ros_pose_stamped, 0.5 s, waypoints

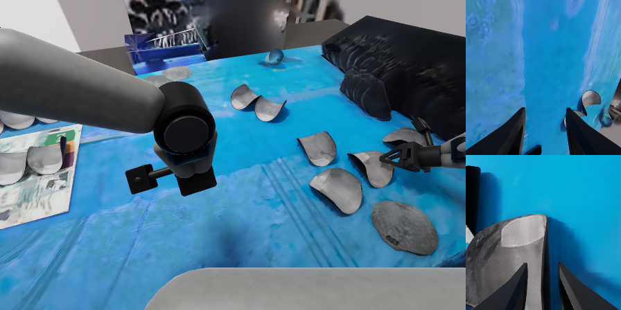R 539 -415 42, 53 50 -68, 17 -85 -50, 28. L 393 143 178, 63 18 -75, 69 30 65, 36. Base. Camera 64 58 549, 70 -1 -72, 0 -100 1
right_pose: {position: {x: 0.5394, y: -0.4149, z: 0.0418}, orientation: {x: -0.917, y: -0.005, z: -0.289, w: 0.273}}
right_gripper: {position: 0.0277}
left_pose: {position: {x: 0.3929, y: 0.1432, z: 0.1784}, orientation: {x: 0.527, y: 0.774, z: 0.269, w: 0.225}}
left_gripper: {position: 0.0363}
base: {forward: 0.0000, left: 0.0000, turn_left: 0.000}

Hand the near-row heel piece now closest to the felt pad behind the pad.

right_pose: {position: {x: 0.5314, y: -0.4249, z: 0.0578}, orientation: {x: -0.915, y: -0.007, z: -0.294, w: 0.274}}
right_gripper: {position: 0.0383}
left_pose: {position: {x: 0.3927, y: 0.1436, z: 0.1793}, orientation: {x: 0.530, y: 0.772, z: 0.268, w: 0.226}}
left_gripper: {position: 0.0379}
base: {forward: 0.0000, left: 0.0000, turn_left: 0.001}
